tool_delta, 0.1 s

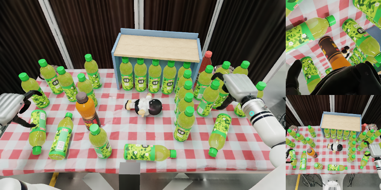R 276 484 419, -62 73 29, -6 -42 91, 104, tips -43 68 133, -51 158 133, -44 85 76, -55 85 59, -71 83 44. L -397 524 370, 64 70 32, 10 -49 87, 102, tips 37 69 134, 47 159 135, 51 84 90, 60 82 69, 72 87 49. Camera 704, 0 76 65, 100 0 0

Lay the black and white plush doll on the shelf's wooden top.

R542545523512499500500
